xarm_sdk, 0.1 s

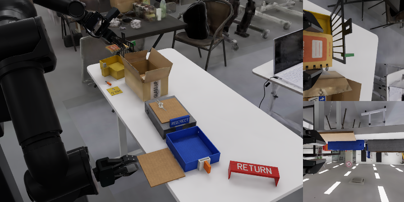R 259 -234 53, 100 -5 1, -1 0 100, 31. L 462 472 171, 63 14 -76, 21 -98 0, 77. Camera 39 -869 761, 34 75 -56, 91 -42 0
right.set_servo_cartesian([259.0, -233.6, 52.6, 89.6, -0.1, 87.1])
right.set_gripper_position(246)
left.set_servo_cartesian([462.0, 472.3, 171.4, 179.7, -40.3, 12.5])
left.set_gripper_position(617)

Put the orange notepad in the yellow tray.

right.set_servo_cartesian([258.9, -233.4, 52.6, 89.6, -0.1, 87.1])
right.set_gripper_position(240)
left.set_servo_cartesian([463.1, 495.2, 141.2, 180.2, -39.9, 13.7])
left.set_gripper_position(470)
